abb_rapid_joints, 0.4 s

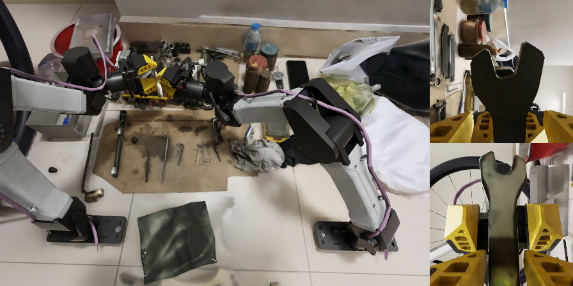R joints 47 141 95 49 -27 95, 391 175 180, 27 96 5, -5 6 -100, 29. L joints -2 107 50 45 62 -80, 422 200 181, 42 -90 -10, 5 -8 100, 56. Camera -32 2 617, 46 2 -89, 3 -100 -1
T_ROB_R: MoveAbsJ [47.3,140.9,95.3,48.5,-26.9,95.2], vmax, fine, tool0;
T_ROB_R: g_MoveTo 29.0;
T_ROB_L: MoveAbsJ [-1.9,106.7,49.8,45.1,62.4,-80.0], vmax, fine, tool0;
T_ROB_L: g_MoveTo 55.9;

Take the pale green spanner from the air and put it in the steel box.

T_ROB_R: MoveAbsJ [47.2,141.1,95.7,48.6,-26.6,95.8], vmax, fine, tool0;
T_ROB_R: g_MoveTo 0.0;
T_ROB_L: MoveAbsJ [-1.4,106.7,48.8,46.6,62.3,-80.2], vmax, fine, tool0;
T_ROB_L: g_MoveTo 57.1;
